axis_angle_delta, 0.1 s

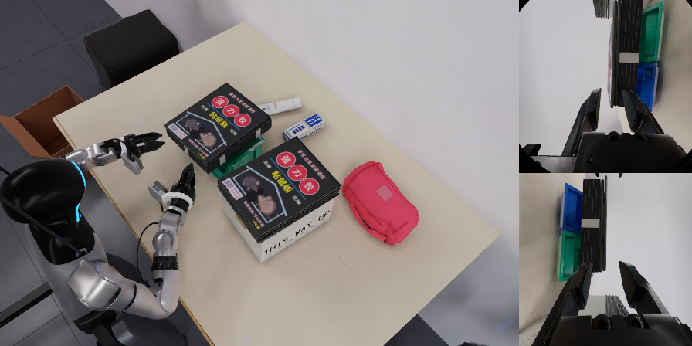R 333 77 129, 73 69 -4, 4 2 100, 36. L 313 221 131, 96 -28 -1, -1 -1 -100, 31. Camera 90 -581 1151, 32 45 -84, 82 -58 0

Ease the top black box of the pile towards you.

right position: -0.9 -2.6 0.9; rotation: 0.05 0.94 -0.34 3.8; gripper: 7.7
left position: -0.9 -3.1 1.0; rotation: 0.18 -0.13 -0.98 2.5; gripper: 3.3
